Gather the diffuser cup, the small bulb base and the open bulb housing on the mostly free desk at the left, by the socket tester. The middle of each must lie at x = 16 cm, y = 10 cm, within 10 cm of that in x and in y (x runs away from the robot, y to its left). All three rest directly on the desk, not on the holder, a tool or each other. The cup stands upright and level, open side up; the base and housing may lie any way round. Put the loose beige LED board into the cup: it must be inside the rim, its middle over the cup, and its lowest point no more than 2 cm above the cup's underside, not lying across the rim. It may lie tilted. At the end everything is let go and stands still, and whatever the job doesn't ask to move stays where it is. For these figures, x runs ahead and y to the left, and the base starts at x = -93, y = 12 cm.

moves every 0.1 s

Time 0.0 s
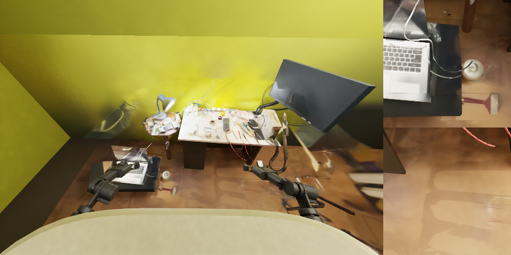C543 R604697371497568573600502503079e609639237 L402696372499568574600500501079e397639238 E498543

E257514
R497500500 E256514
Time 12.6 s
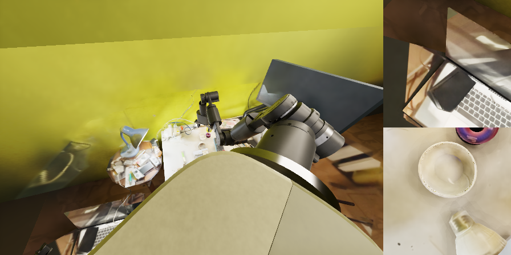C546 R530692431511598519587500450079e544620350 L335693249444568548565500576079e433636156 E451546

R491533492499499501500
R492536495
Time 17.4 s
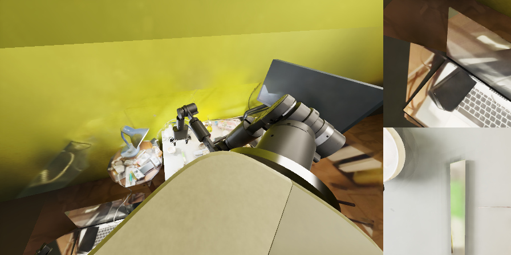C546 R488695399493599513597503524076e538624336 L335693249444568548565500576079e433636156 E451546

R559495522494509501500
R559496522493509500500
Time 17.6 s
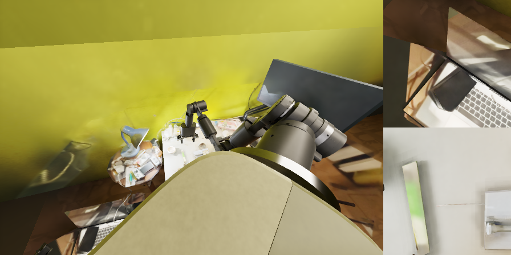C546 R500694403494599509598505517076e544625340 L335693249444568548565500576079e433636156 E451546

R557495523494508500500
R550496520496506500500
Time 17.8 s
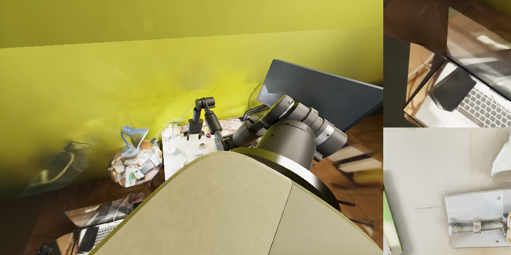C546 R511693408494600506599506512076e549625344 L335693249444568548565500576079e433636156 E451546

R545497516496505500500
R534497513498503500500
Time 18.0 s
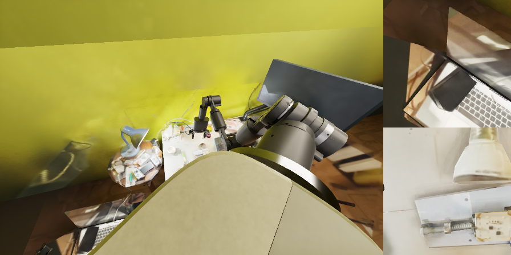C546 R520692411494600503599506509076e553625347 L335693249444568548565500576079e433636156 E451546

R525498510499502500500
R512499504
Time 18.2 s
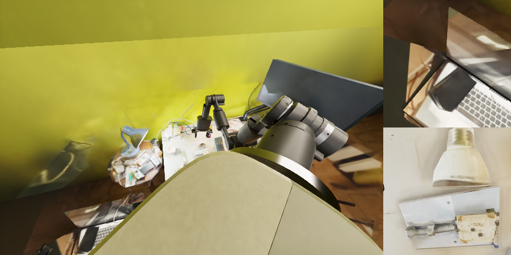C546 R524692413494600503600506508076e555625348 L335693249444568548565500576079e433636156 E451546

R504499502
hold
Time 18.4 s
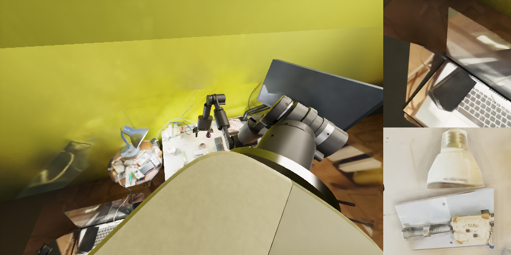C546 R525692413494600503600506507076e556625348 L335693249444568548565500576079e433636156 E451546

hold
R501509492
R503517484500499500500
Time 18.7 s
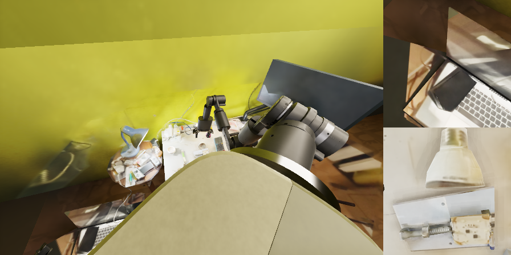C546 R525694411494600503600506508076e556626347 L335693249444568548565500576079e433636156 E451546

R503525484499498500500
R502529489499498501500
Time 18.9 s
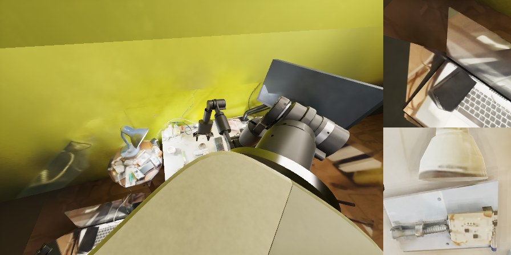C546 R526700408494600502599506509076e558628344 L335693249444568548565500576079e433636156 E451546

R501527494
R499524498
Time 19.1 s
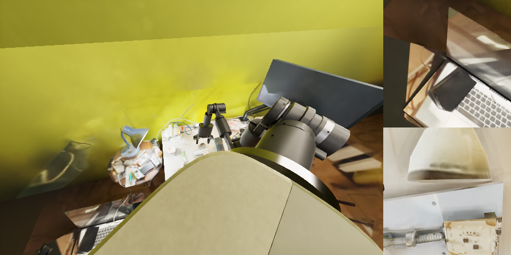C546 R526706407493600501599507510076e558629342 L335693249444568548565500576079e433636156 E451546

R499518500
R499513500
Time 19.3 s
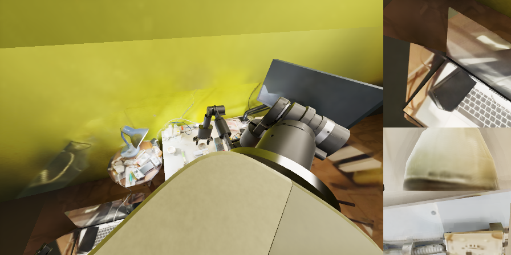C546 R526709407493600501599507510076e558629341 L335693249444568548565500576079e433636156 E451546

R499507500
hold
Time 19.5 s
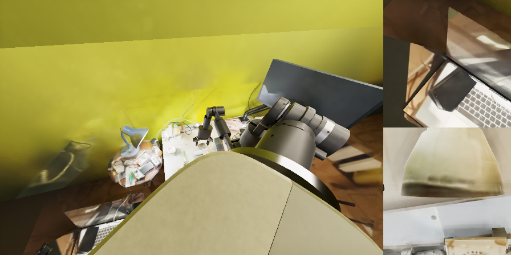C546 R526710407493600501599507510076e558629341 L335693249444568548565500576079e433636156 E451546

hold
hold
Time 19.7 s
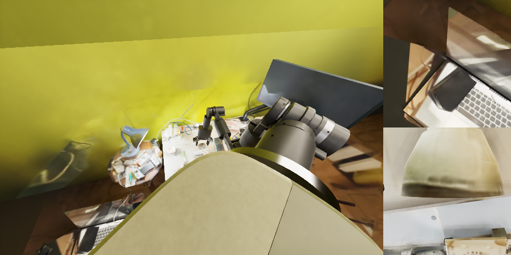C546 R526710407493600501599507510076e558629341 L335693249444568548565500576079e433636156 E451546

R501499500500499500474
R500499500500499500474
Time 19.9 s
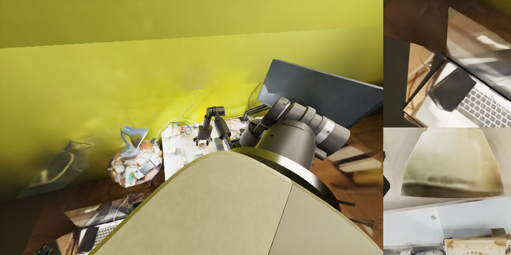C546 R526710407493600501599507510064e558629341 L335693249444568548565500576079e433636156 E451546

R500499500500500500480
R500500500500500500492
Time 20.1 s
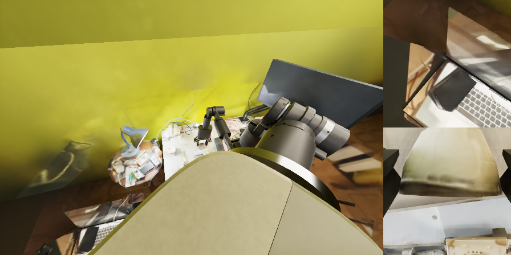C546 R525710407493600501599507510058e558629341 L335693249444568548565500576079e433636156 E451546

R500491500500500500492
R499482500500500500492
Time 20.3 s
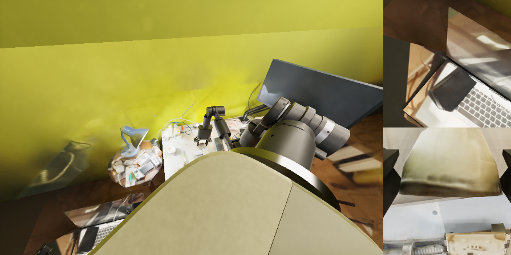C546 R526708406493600501599507511058e558629341 L335693249444568548565500576079e433636156 E451546

R487477496500493499490
R476473493500485499490
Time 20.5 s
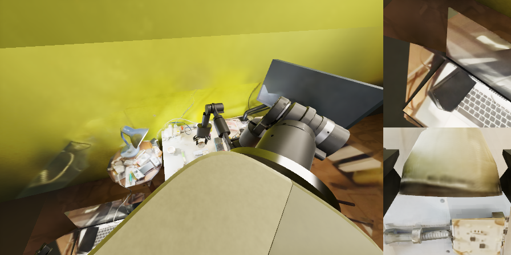C546 R522703405494600500598506518058e557628343 L335693249444568548565500576079e433636156 E451546

R467481491500477500490
R464491489500472500490
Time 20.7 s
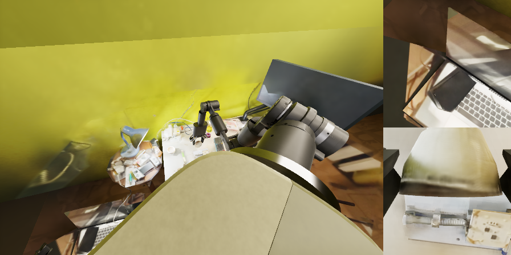C546 R515700403494600499593506536058e555626345 L335693249444568548565500576079e433636156 E451546

R466498489500472500490
R468501491500474500490
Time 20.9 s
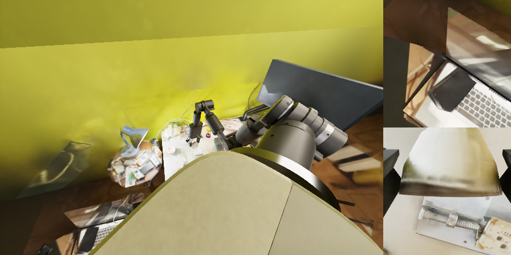C546 R508700401494600498584506555058e552625346 L335693249444568548565500576079e433636156 E451546

R472507492500480500490
R475511493500484500490
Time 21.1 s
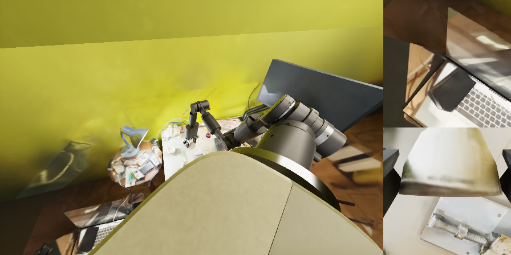C546 R503701400495600497575506566058e550623347 L335693249444568548565500576079e433636156 E451546

R483517495500490500490
R490520497500496500490
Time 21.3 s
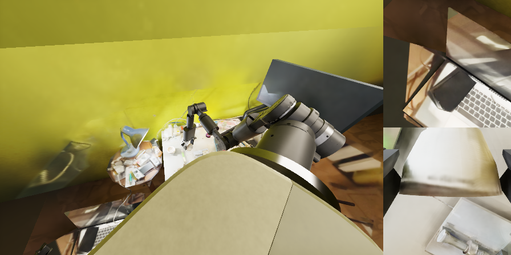C546 R499705399495600497571506570058e548623347 L335693248444568548565500576079e433636156 E451546

R496517498
R499513499
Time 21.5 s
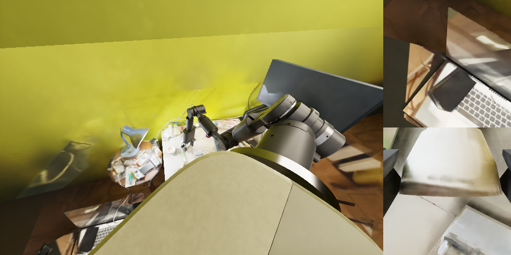C546 R499709398495600496571506570058e547623347 L335693249444568548565500576079e433636156 E451546

R500507501
hold
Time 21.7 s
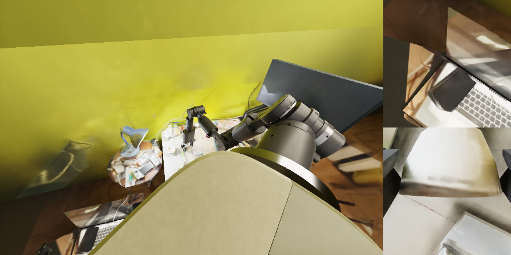C546 R499710399495600496571506570058e547623347 L335693249444568548565500576079e433636156 E451546

hold
hold
hold
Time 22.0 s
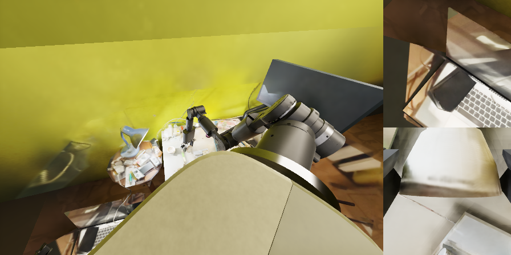C546 R499710399495600497571506570058e547623347 L335693248444568548565500576079e433636156 E451546

R500499500500500500517
R500499500500500500517
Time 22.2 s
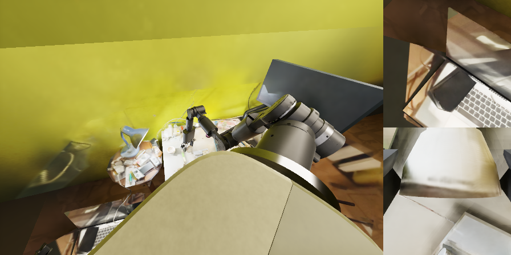C546 R499710399495600497571506570064e547623347 L335693248444568548565500576079e433636156 E451546

R501490500500500500515
R502480500500500500506
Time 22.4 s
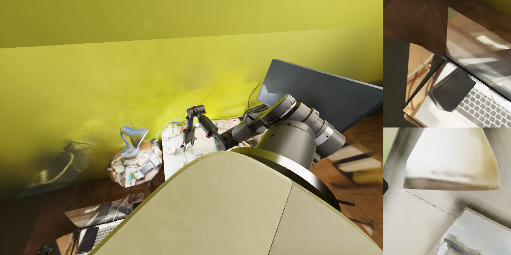C546 R499707398495600496570506571072e548623347 L335693248444568548565500576079e433636156 E451546

R508471490500493500500
R514467481500486500500
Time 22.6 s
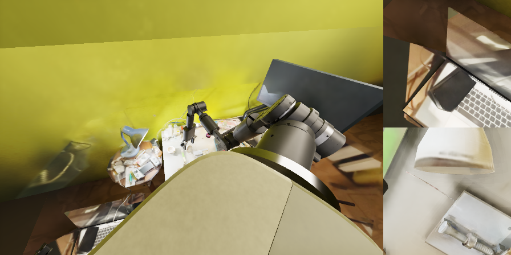C546 R500700396495600497565506575073e550624347 L335693248444568548565500576079e433636156 E451546

R521478470499479498500
R524489465499473498500
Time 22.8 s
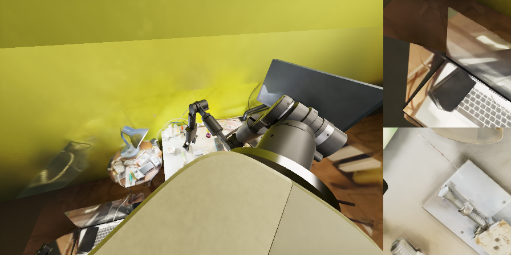C546 R504696390497600495551506586073e556625346 L335693248444568548565500576079e433636156 E451546

R525496463498471498500
R524498465498471499500
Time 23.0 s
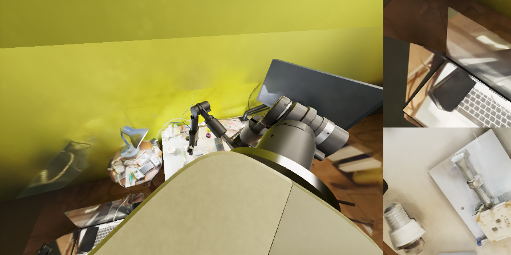C546 R509695382499600494531506595073e562627345 L335693248444568548565500576079e433636156 E451546

R523499465497471499500
R524500464497472499500
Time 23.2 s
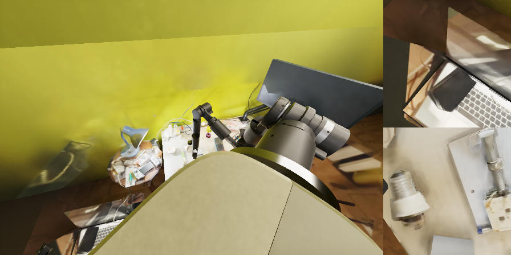C546 R514695375501600492509508599073e568628344 L335693248444568548565500576079e433636156 E451546

R521499468498478499500
R520499471498483499500
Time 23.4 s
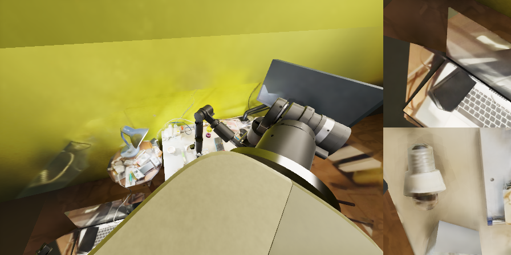C546 R518695368503599490494510599073e574628343 L335693249444568548565500576079e433636156 E451546

R515499477499488500500
R512500482499493500500
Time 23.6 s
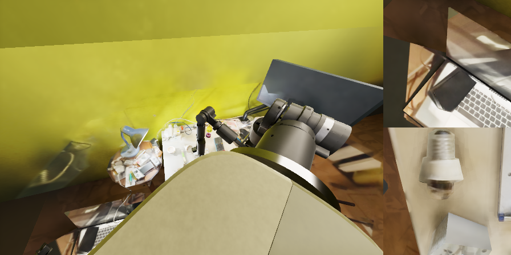C546 R521695364504599490487510599073e577628342 L335693249444568548565500576079e433636156 E451546

R507500490499497500500
R503500497
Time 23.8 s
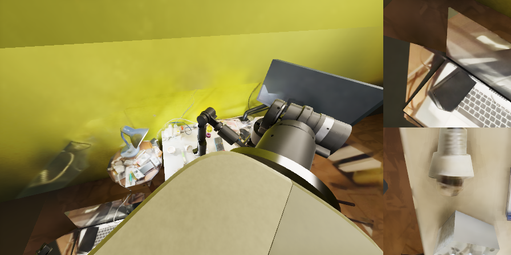C546 R522695362504599489485511598073e579628341 L335693249444568548565500576079e433636156 E451546

hold
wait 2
R507507501500501499493
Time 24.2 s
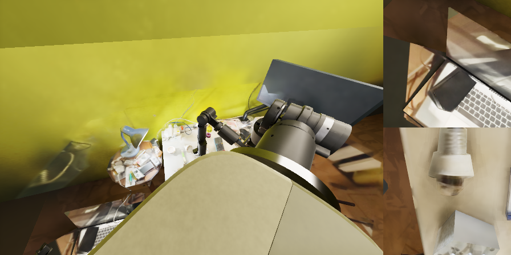C546 R523695362504599489485511598072e579628341 L335693248444568548565500576079e433636156 E451546

R515514501500502499493
R517521500500503499493
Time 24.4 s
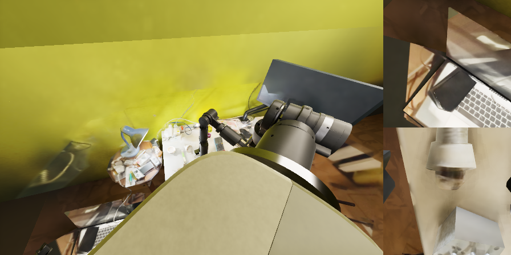C546 R526699362505599489487511599065e582629340 L335693249444568548565500576079e433636156 E451546

R515526500500504499500
R509524499
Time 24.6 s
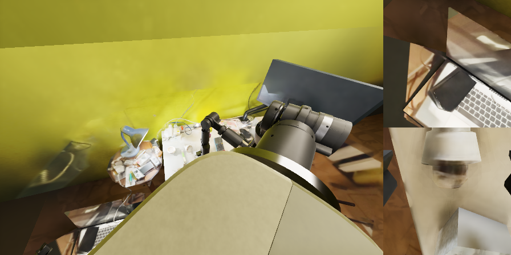C546 R529704362505599489489511599064e584629338 L335693249444568548565500576079e433636156 E451546

R504521497
R501516498
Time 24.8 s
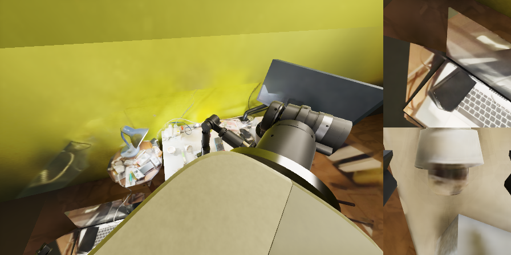C546 R529708362505599489490511599064e585629336 L335693249444568548565500576079e433636156 E451546

R501513498
R501507499
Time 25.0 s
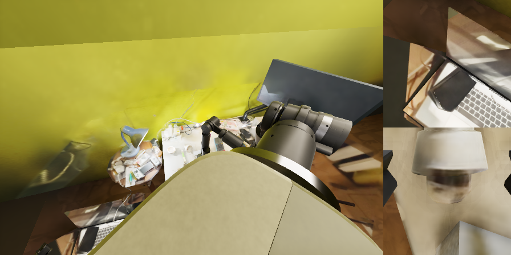C546 R529710362505599489490511599064e585630336 L335693249444568548565500576079e433636156 E451546

Re502498503
hold
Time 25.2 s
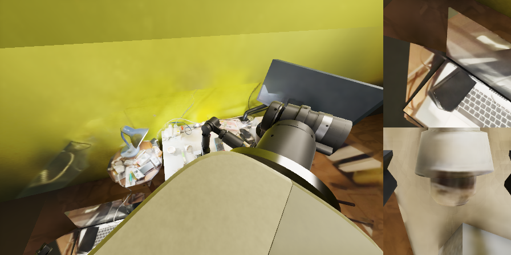C546 R530711361505599489490511599064e585630336 L335693249444568548565500576079e433636156 E451546

hold
hold
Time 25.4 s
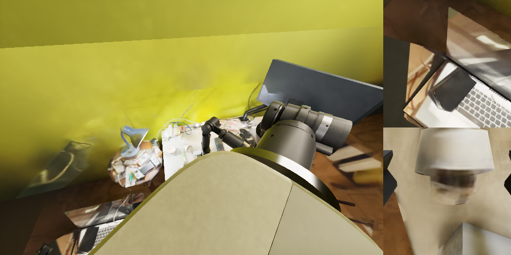C546 R530711361505599489489511599064e586629336 L335693249444568548565500576079e433636156 E451546

hold
R500499500500500500469
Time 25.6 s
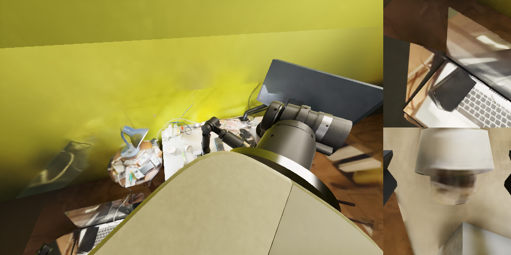C546 R530711361505599489489511599060e586629336 L335693249444568548565500576079e433636156 E451546

R500499500500500500469
R500499500500500500477
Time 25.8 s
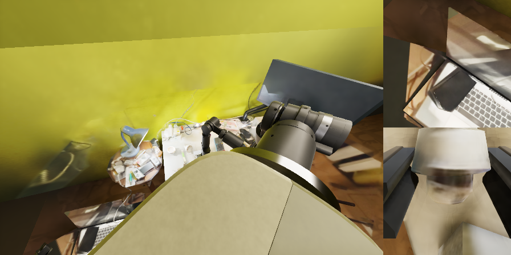C546 R530711361505599489490511599040e586629336 L335693249444568548565500576079e433636156 E451546

R500499500500500500493
R498489501500500500493
